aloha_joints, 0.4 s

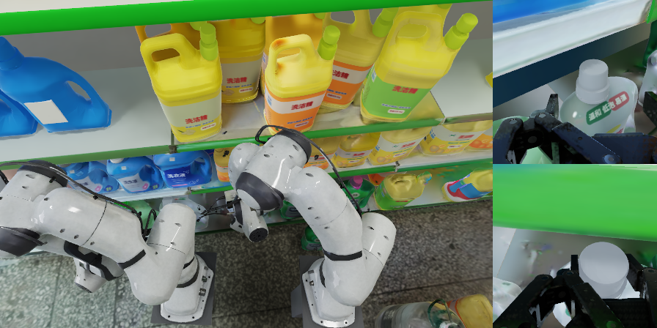R joints 56 47 -3 -133 -146 130 1, 374 85 -112, 74 24 -62, 30 -95 -1, 51. L joints 79 47 4 -143 -78 111 10, 227 444 -60, 85 -40 -35, -43 -90 -1, 87. Camera -183 47 1138, 49 1 -87, 3 -100 1
[1.381, 0.821, 0.063, -2.496, -1.354, 1.932, 0.167, 0.99, 0.971, 0.817, -0.055, -2.326, -2.556, 2.268, 0.018, 0.58]

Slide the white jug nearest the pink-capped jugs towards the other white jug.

[1.381, 0.821, 0.063, -2.496, -1.354, 1.932, 0.167, 1.00, 1.001, 0.804, -0.036, -2.283, -2.453, 2.297, -0.052, 0.12]
